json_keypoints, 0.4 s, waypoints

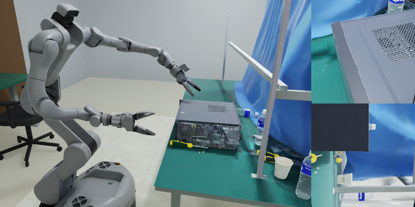R 505 -69 144, 100 -1 0, 0 -1 100, 119. L 717 357 211, 72 -24 -65, -32 -95 0, 119. Base. Camera 756 -1244 703, -19 92 -34, 98 20 0
{"right": {"points": [384.5, -68.1, 143.4, 504.7, -68.8, 74.1, 504.4, -69.5, 213.2]}, "left": {"points": [629.7, 386.1, 288.0, 694.8, 291.6, 210.4, 738.5, 423.0, 210.6]}, "base": [0.0, 0.0, 0.000]}

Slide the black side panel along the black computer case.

{"right": {"points": [384.6, -68.1, 143.4, 504.7, -68.8, 73.8, 504.5, -69.6, 213.5]}, "left": {"points": [629.6, 386.3, 287.9, 694.6, 291.6, 210.3, 738.6, 423.0, 210.6]}, "base": [19.9, 0.0, 0.010]}
